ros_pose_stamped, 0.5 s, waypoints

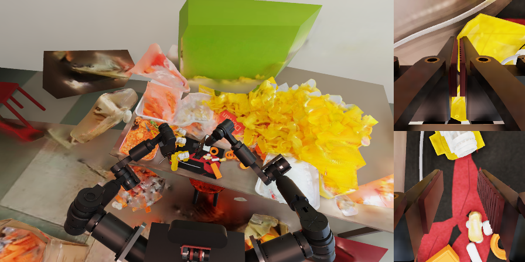R 505 52 98, 15 31 -94, 98 -14 11, 35. L 490 222 27, 0 1 -100, 51 -86 0, 2. Camera -108 8 1295, 55 4 -84, 10 -99 2
right_pose: {position: {x: 0.5052, y: 0.0516, z: 0.0982}, orientation: {x: -0.738, y: -0.652, z: -0.161, w: 0.066}}
right_gripper: {position: 0.0353}
left_pose: {position: {x: 0.4902, y: 0.2218, z: 0.0273}, orientation: {x: -0.964, y: -0.266, z: -0.002, w: 0.003}}
left_gripper: {position: 0.0015}

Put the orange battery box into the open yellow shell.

right_pose: {position: {x: 0.4613, y: -0.0488, z: 0.0945}, orientation: {x: -0.916, y: -0.354, z: -0.181, w: 0.054}}
right_gripper: {position: 0.0572}
left_pose: {position: {x: 0.5216, y: 0.1810, z: 0.0427}, orientation: {x: -0.969, y: -0.247, z: 0.000, w: 0.002}}
left_gripper: {position: 0.0000}
